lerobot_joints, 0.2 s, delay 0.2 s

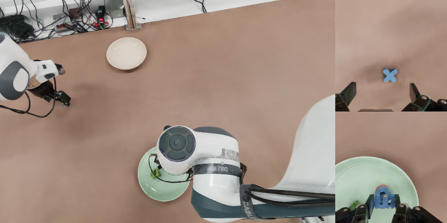R joints 52 17 14 -130 -6 146 100, 199 -38 62, -3 -2 -100, -49 -87 3, 36. L joints -19 31 5 -113 -4 142 15, 580 392 26, -1 2 -100, -44 -90 -1, 84. Camera 141 1 747, 38 -8 -92, -22 -98 0
{"right_j1.pos": 52.2, "right_j2.pos": 17.3, "right_j3.pos": 13.9, "right_j4.pos": -130.4, "right_j5.pos": -6.4, "right_j6.pos": 146.3, "right_j7.pos": 100.4, "right_grip.pos": 42, "left_j1.pos": -19.5, "left_j2.pos": 31.4, "left_j3.pos": 5.5, "left_j4.pos": -113.1, "left_j5.pos": -3.6, "left_j6.pos": 142.3, "left_j7.pos": 14.7, "left_grip.pos": 100}

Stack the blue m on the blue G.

{"right_j1.pos": 53.6, "right_j2.pos": 18.9, "right_j3.pos": 12.4, "right_j4.pos": -130.9, "right_j5.pos": -9.3, "right_j6.pos": 149.8, "right_j7.pos": 103.0, "right_grip.pos": 0, "left_j1.pos": -18.6, "left_j2.pos": 34.2, "left_j3.pos": 4.4, "left_j4.pos": -110.7, "left_j5.pos": -5.1, "left_j6.pos": 143.8, "left_j7.pos": 15.7, "left_grip.pos": 100}
